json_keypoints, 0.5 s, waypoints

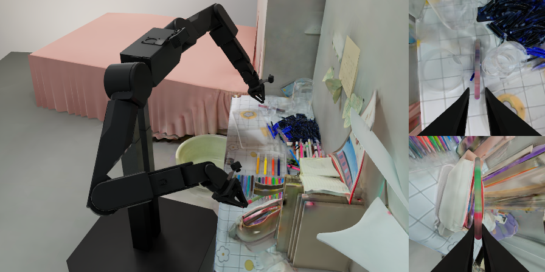R 519 -246 136, 75 8 -65, 63 -36 69, 12. L 400 601 53, 51 4 -86, 8 -100 0, 27. Base. Camera 718 -1202 1067, -27 78 -56, 94 33 0
{"right": {"points": [428.3, -255.8, 214.2, 508.6, -240.7, 124.9, 528.7, -252.1, 146.7]}, "left": {"points": [339.2, 596.2, 156.2, 401.6, 577.2, 52.8, 398.0, 624.0, 52.7]}, "base": [0.0, 0.0, 0.000]}

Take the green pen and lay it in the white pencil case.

{"right": {"points": [437.4, -262.9, 205.4, 521.6, -253.0, 119.9, 534.2, -259.6, 133.9]}, "left": {"points": [338.9, 596.0, 155.0, 401.5, 576.4, 51.7, 397.8, 624.3, 51.5]}}
